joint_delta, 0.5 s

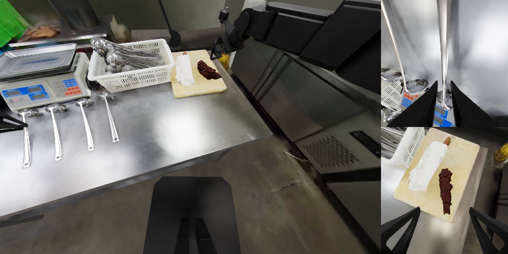R joints -84 26 88 -64 -85 -3 53, 766 -111 177, 47 32 -82, 58 -81 1, 99. L joints 61 -77 -102 28 -49 38 63, 429 726 51, 32 -22 -92, -34 88 -33, 25. Torso joints 107. Base. Camera 215 24 437, 50 0 -86, 1 -100 1

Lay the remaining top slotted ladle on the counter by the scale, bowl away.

R500500500500500500500501 L524491500517483494524501 B500500500
